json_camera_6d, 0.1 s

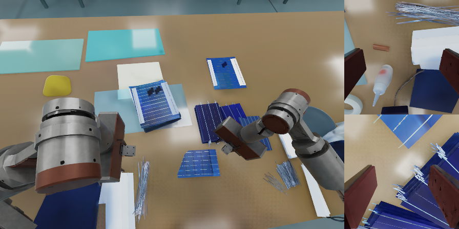R 210 125 657, -12 36 92, -73 -66 16, 50. L -155 130 494, -4 43 90, 4 90 -43, 71. Camera 676, 5 -44 -89
{"right": {"position": [0.210, 0.125, 0.657], "rotation": [-0.671, 0.656, -0.345, -0.731, -0.663, 0.162], "gripper": 0.050}, "left": {"position": [-0.155, 0.130, 0.494], "rotation": [0.998, -0.015, 0.055, 0.038, 0.900, -0.433], "gripper": 0.071}}

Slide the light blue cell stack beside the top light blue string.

{"right": {"position": [0.218, 0.123, 0.659], "rotation": [-0.640, 0.686, -0.346, -0.759, -0.635, 0.145], "gripper": 0.050}, "left": {"position": [-0.155, 0.130, 0.495], "rotation": [0.998, -0.016, 0.055, 0.038, 0.901, -0.433], "gripper": 0.070}}
